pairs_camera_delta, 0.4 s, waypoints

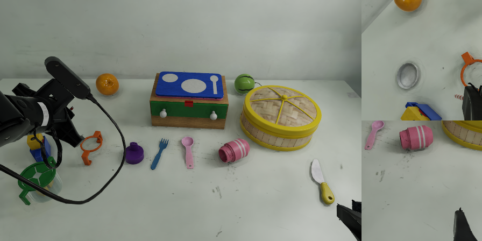R 267 142 366, -20 -12 97, 97 -15 18, 22. L -239 -12 493, -7 -3 100, 72 69 8, 4. Camera 520, 1 -74 -67

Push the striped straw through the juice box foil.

R: position x=-1 y=+0 z=+0 rotation rx=+0.2 ry=-0.3 rz=+0.1 grip=+1 | L: position x=-81 y=-11 z=+22 rotation rx=-6.9 ry=-6.4 rz=-31.9 grip=-4
